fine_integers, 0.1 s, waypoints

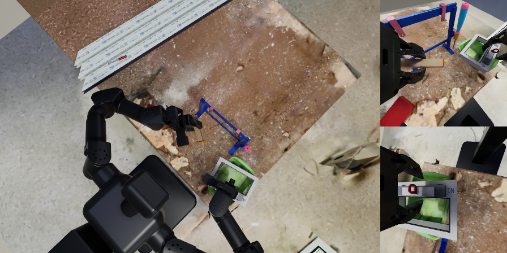R 328 -273 97, 5 -15 -99, 96 27 1, 73. L 437 81 185, 29 -34 -89, -76 49 -43, 33. Camera 247 -63 1492, 13 13 -98, 72 -69 0
32802,-27269,9694,18157,23951,-1419,7316,43736,8084,18509,-13874,26231,-6844,3297

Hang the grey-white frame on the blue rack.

32656,-27396,9456,17974,24027,-1552,2370,43735,8092,18494,-13869,26254,-6755,0
